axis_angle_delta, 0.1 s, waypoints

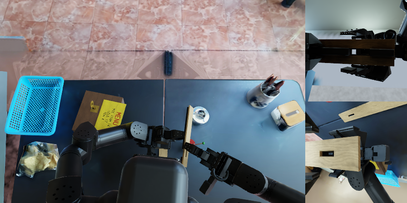R 281 -148 241, 50 75 -44, -2 52 85, 63. L 338 -123 229, -5 -86 51, 2 -51 -86, 13. Camera 40 -1 1257, 40 2 -92, 8 -100 1

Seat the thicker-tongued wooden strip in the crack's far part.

right position: 0.1 0.3 -0.1; rotation: 0.92 -0.21 -0.34 0.1; gripper: 6.3
left position: 0.0 0.0 0.0; gripper: 0.0
